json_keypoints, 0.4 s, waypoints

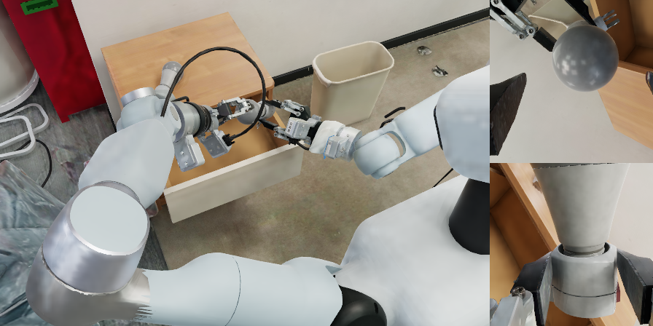R 537 38 515, 86 49 -13, 40 -49 78, 44. L 493 124 590, 33 -71 -62, 36 70 -62, 81. Camera -124 414 1393, 51 -25 -82, -44 -90 1
{"right": {"points": [433.7, -21.5, 531.0, 524.1, 53.5, 490.6, 549.6, 22.0, 540.4]}, "left": {"points": [454.0, 209.6, 664.3, 511.3, 159.2, 558.8, 475.3, 88.5, 621.4]}}

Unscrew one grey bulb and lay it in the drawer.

{"right": {"points": [433.8, -21.6, 531.1, 533.0, 42.6, 507.8, 541.0, 32.8, 523.3]}, "left": {"points": [472.6, 175.1, 631.8, 528.6, 123.5, 526.4, 493.2, 54.0, 589.2]}}
